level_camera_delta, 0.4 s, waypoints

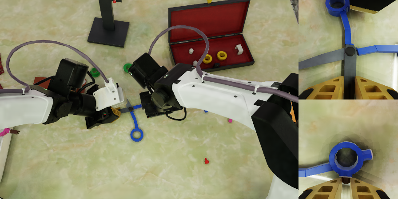R 49 692 301, -5 97 25, 97 -1 24, 9. L -68 691 285, 68 71 16, 24 -1 -97, 12. Camera 707, 3 91 42, 100 -4 0

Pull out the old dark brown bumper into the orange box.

R502498490500500501491 L500500501500500500488
